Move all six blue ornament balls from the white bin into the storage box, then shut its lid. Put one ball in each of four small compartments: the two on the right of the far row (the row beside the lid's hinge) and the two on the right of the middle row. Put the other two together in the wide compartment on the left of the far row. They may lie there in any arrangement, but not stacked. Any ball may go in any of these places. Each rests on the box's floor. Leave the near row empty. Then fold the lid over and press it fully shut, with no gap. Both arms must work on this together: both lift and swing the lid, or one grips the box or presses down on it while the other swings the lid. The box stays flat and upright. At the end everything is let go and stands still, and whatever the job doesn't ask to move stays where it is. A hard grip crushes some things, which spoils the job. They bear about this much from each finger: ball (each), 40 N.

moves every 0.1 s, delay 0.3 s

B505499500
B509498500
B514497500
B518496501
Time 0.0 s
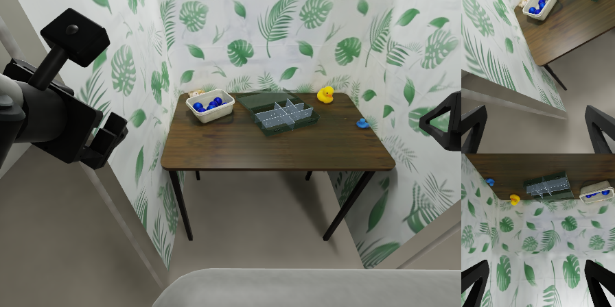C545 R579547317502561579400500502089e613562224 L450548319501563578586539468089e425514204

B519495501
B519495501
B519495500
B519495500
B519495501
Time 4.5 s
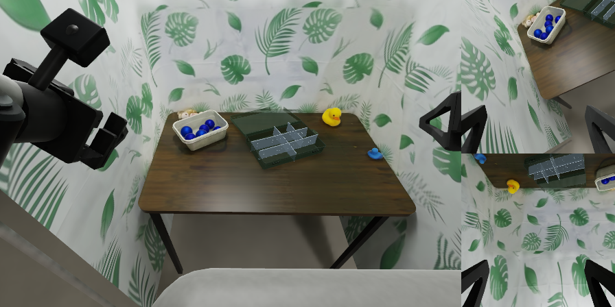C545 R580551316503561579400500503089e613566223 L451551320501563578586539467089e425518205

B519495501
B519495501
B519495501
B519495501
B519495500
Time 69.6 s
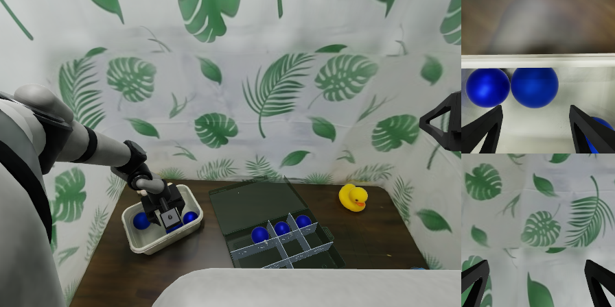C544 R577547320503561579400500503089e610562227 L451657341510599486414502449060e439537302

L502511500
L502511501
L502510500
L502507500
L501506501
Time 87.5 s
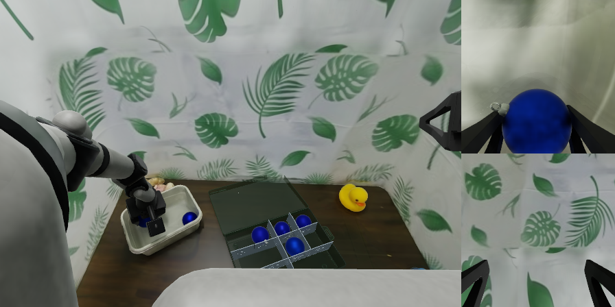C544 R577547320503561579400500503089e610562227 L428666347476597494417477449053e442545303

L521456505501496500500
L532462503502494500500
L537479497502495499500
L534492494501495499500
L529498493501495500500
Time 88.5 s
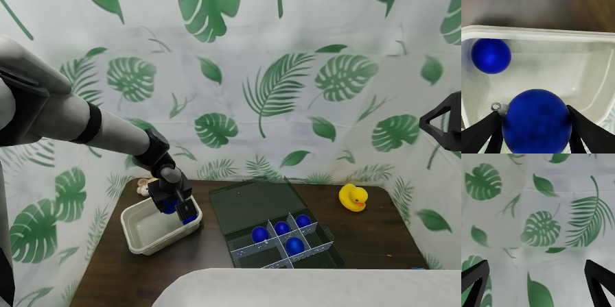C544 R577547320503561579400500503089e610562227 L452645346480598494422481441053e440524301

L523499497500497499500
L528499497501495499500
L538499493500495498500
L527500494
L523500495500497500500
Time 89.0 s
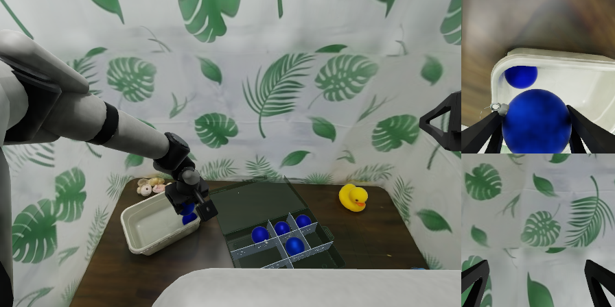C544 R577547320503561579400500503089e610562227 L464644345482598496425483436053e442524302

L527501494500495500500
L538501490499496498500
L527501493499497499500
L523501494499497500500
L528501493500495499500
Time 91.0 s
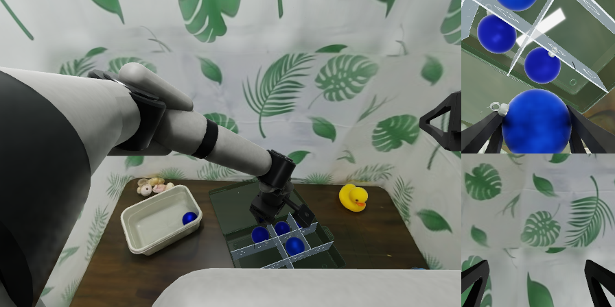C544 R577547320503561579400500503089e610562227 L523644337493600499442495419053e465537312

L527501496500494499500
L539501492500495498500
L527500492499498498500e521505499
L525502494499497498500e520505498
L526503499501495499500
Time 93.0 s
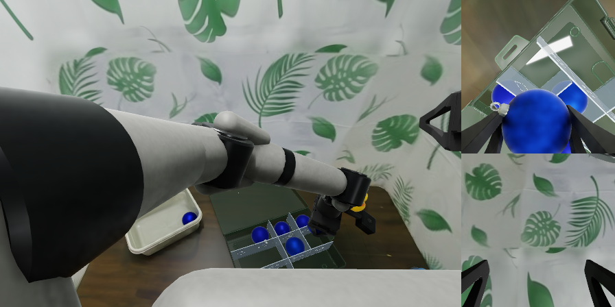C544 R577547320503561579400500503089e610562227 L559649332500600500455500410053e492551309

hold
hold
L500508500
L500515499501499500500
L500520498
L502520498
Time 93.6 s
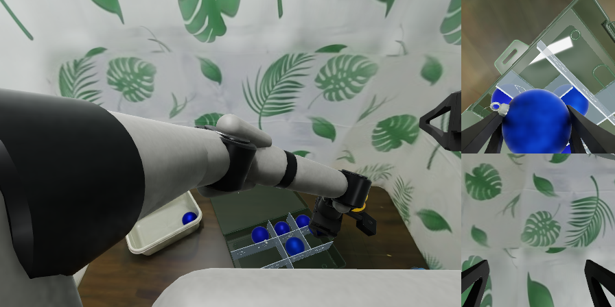C544 R577547320503561579400500503089e610562227 L560650332500600500455500411053e493553308

L502519498
L502518498
L501514498
L502510499
L502505499500501500514
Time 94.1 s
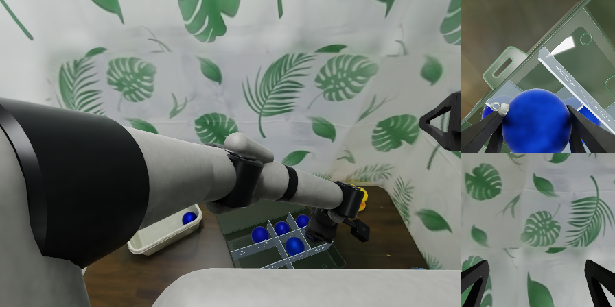C544 R577547320503561579400500503089e610562227 L560660332500600501456501410053e496558305

L501502499
L501500499500500500496
L500500500499500500491
hold
hold
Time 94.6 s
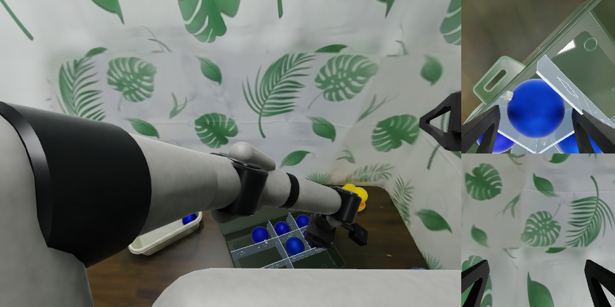C544 R577547320503561579400500503089e610562227 L560663331500600501456501410062e497561304

hold
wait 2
L498493502
L496486504
L495476505
L491473504
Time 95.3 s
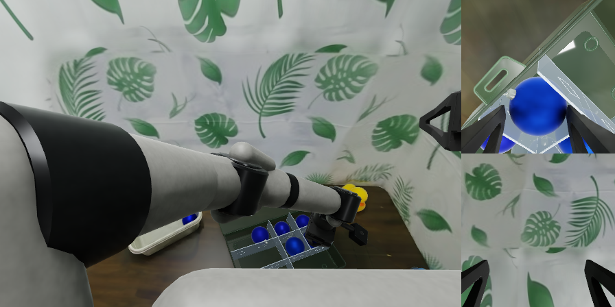C544 R577547320503561579400500503089e610562227 L560663331500600501455501411055e497560304

L480476506500494500500
L469481508499491498500
L462487511500490499500
L458494513500489499500
L460498509499489497500
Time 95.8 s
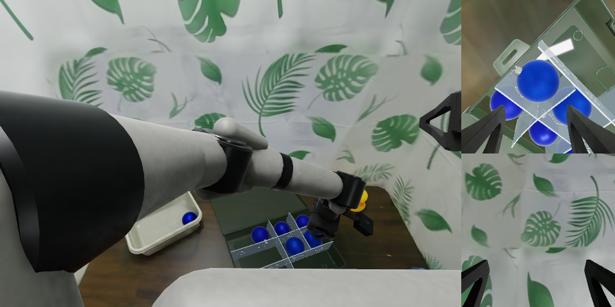C544 R577547320503561579400500503089e610562227 L560652332502600499456500410055e492553308

L458500508499489497500
L468501507500492499500
L470501506499492499500
L469499504498491497500
L460501507499489497500
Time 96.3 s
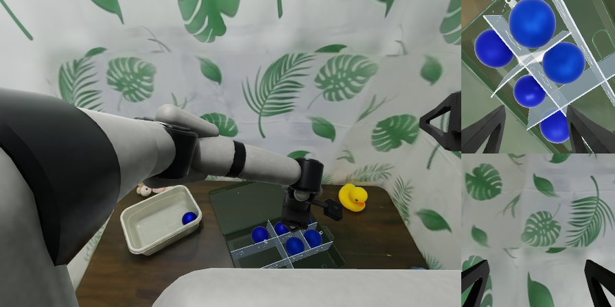C544 R577547320503561579400500503089e610562227 L540649336507600498472500404055e472551311

L468502507500492499500
L472501504499492498500
L472499503498491496500
L462501506498489497500
L469503505498492499500
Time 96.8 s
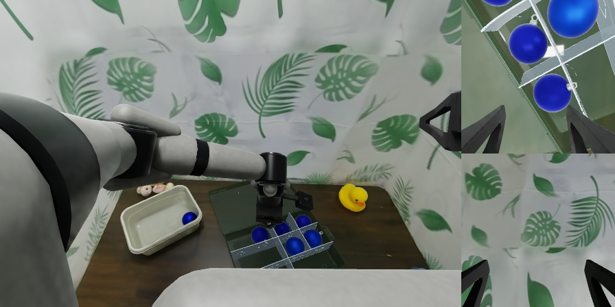C544 R577547320503561579400500503089e610562227 L525649339511599497485499401055e458550310

L474501502498493497500
L473499502498492496500
L460501505498489497500
L470502504498491498500
L473501503498492498500
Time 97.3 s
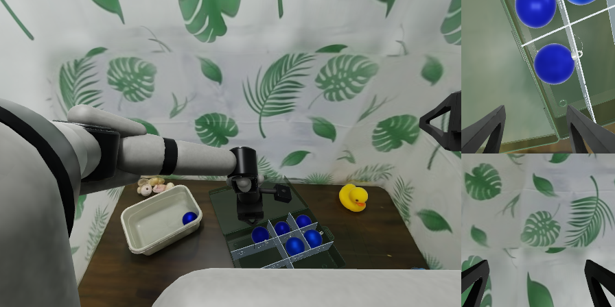C544 R577547320503561579400500503089e610562227 L512649341517599496498496400055e447548307

L473500503497492496500
L461501505497490497500
L470502502497492499500
L472502501496492498500
L471501502496491496500
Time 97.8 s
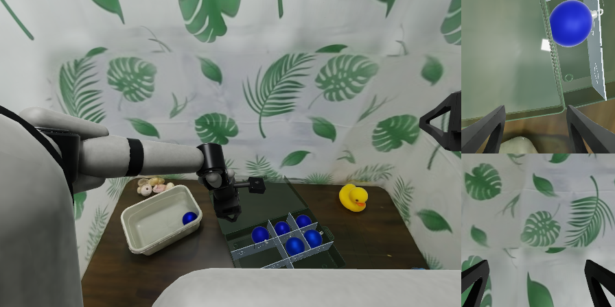C544 R577547320503561579400500503089e610562227 L497649344522597495512493401055e437546302

L460501504496489497500
L468502501497492499500e491492493
L472502501496492498500e493493495
L471500503496492497500
L466499506497491498500
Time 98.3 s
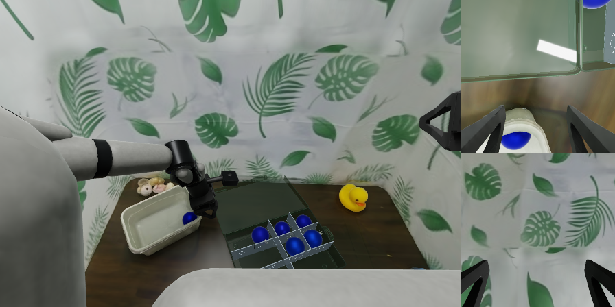C544 R577547320503561579400500503089e610562227 L481650346526596494525487404055e430544297

L473501502497493499500
L483503500497494498500
L486503500497495497500
L484503500498495498500
L484503500498495499500
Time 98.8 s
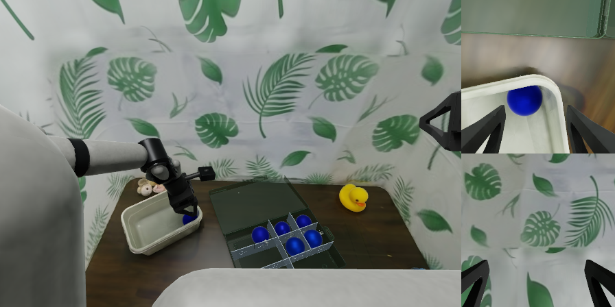C544 R577547320503561579400500503089e610562227 L468650348529595493536482408055e427541295

L490502499498496499500
L494501499498497499500
L495502499499497499500
L495504500499497499500
L495506499499497498500
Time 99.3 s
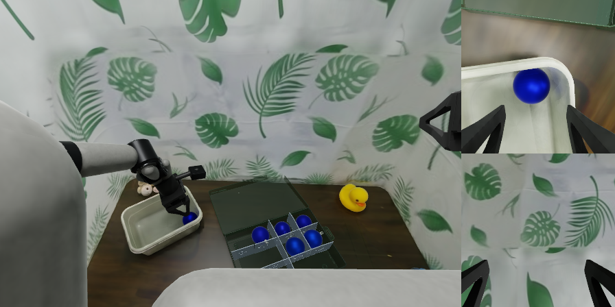C544 R577547320503561579400500503089e610562227 L462652349532595492540479411055e426542294

L495507499498498498500
L498504498
hold
L503499500
L503499500
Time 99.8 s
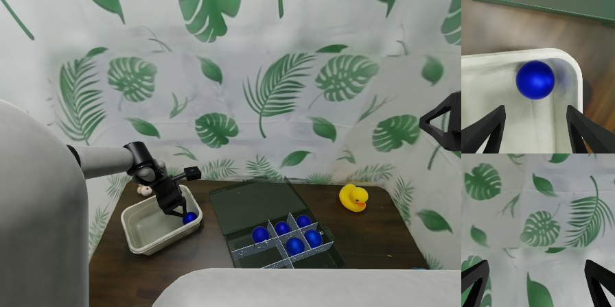C544 R577547320503561579400500503089e610562227 L459654349533594491543477413055e426544294

L503499500
hold
L505508501
L508516501
L510523499
L508523498
L505517500
L503513502
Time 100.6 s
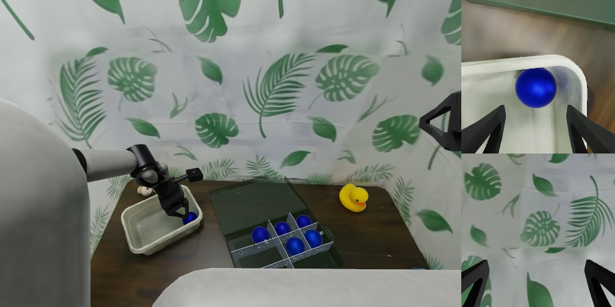C544 R577547320503561579400500503089e610562227 L462657349535593490543475413055e427547295

L501512502
L501512501
L501510500
L500507502
L500507502
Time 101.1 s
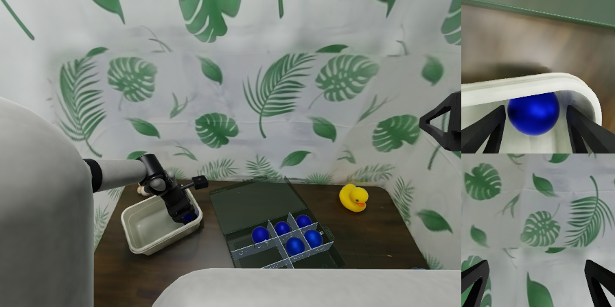C544 R577547320503561579400500503089e610562227 L465665348535593489543474413055e430553296

L500508501
L500508500
L499506501
L499504502
L498503502502499502495
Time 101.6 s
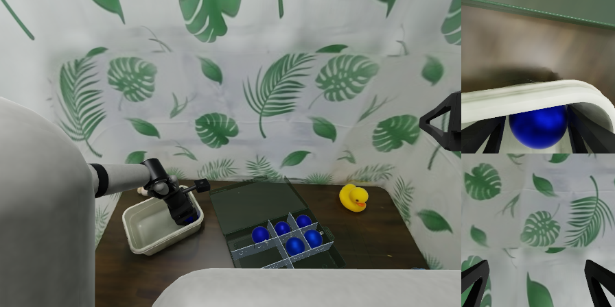C544 R577547320503561579400500503089e610562227 L466668348535593489543474413055e432555297

L498502502502499502495
L497501500501499501491
L498501500500500501491
L498501500500500501491
L497501500500499501495
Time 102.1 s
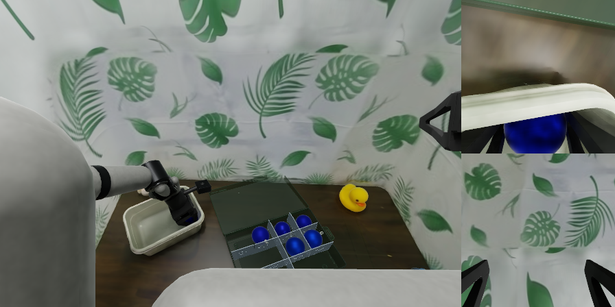C544 R577547320503561579400500503089e610562227 L466669348535593491543475413049e433556297

L498501500500500501495
L498501500500500501495
L498501500500500501506
L498501500
hold
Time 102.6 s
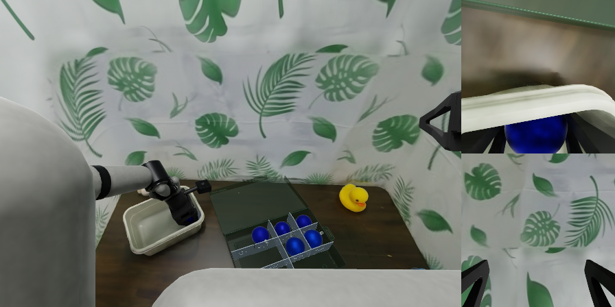C544 R577547320503561579400500503089e610562227 L467669348535593491543475413047e432556297

hold
L493494502
L487487504
L485478503
L488473502
L489463501
L487454501500501498500
L493457500503508500500
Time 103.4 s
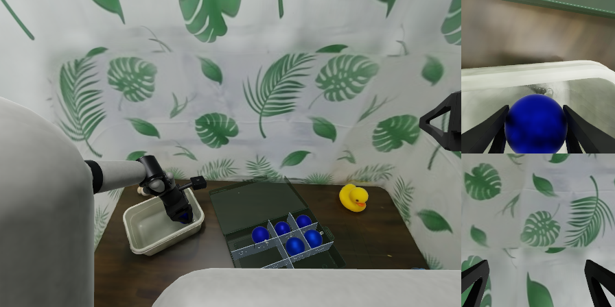C544 R577547320503561579400500503089e610562227 L462664350532594492543478413047e430552296

L503466496505514501500
L516479491506518501500
L521488489506519501500
L519493490506519501500
L519495492506518501500
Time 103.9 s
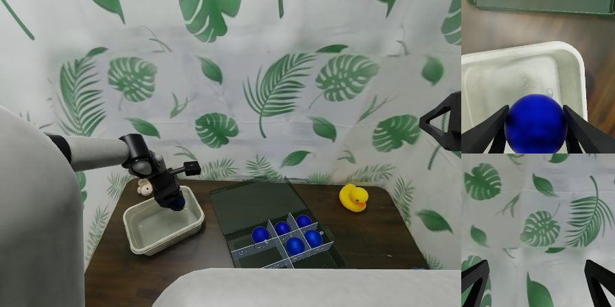C544 R577547320503561579400500503089e610562227 L460647350530595493532483407047e424538293

L521495494506518502500
L524497492506519502500
L528497491505520501500
L527497491505520500500
L525497492505519501500
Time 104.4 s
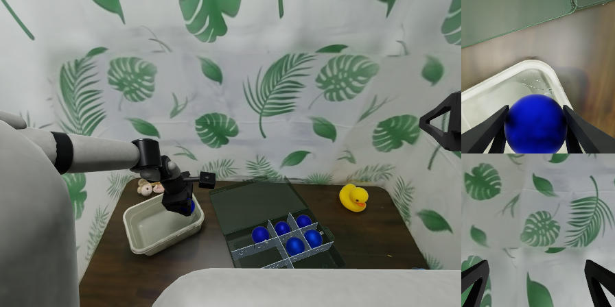C544 R577547320503561579400500503089e610562227 L468645345523597494501493400047e425534293

L525498491504519502500
L527498490504520501500
L528497490504520501500
L526498490503520502500
L526497490503520502500
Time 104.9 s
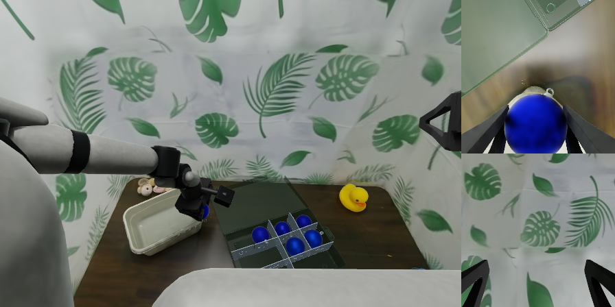C544 R577547320503561579400500503089e610562227 L478645341516599496468501405047e429533295

L526497489502520502500
L525499487501521503500
L524500486501521503500e518494511
L524500486501520503500e519494511
L523500490501520503500
